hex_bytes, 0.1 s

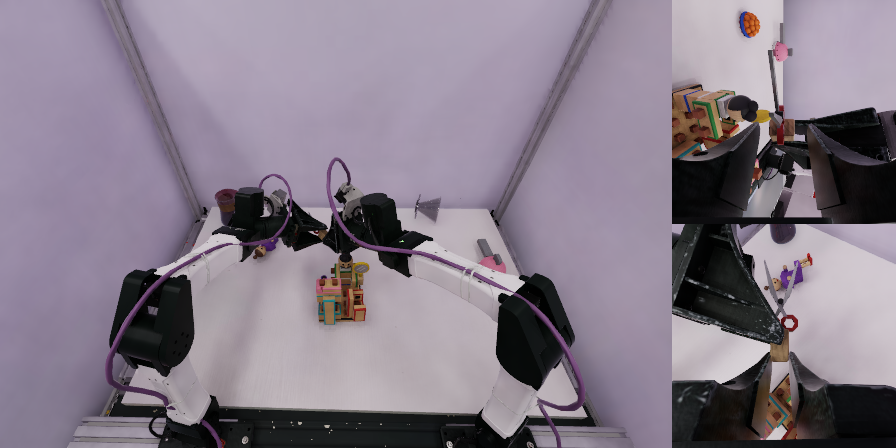R -24 586 528, -71 35 61, 70 24 67, 17. L -47 584 546, 84 29 46, 32 -95 0, 47. Camera 825, 0 71 70, 100 1 0

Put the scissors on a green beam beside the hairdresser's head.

800800800800800800FFF7D68137FC8098068188DB
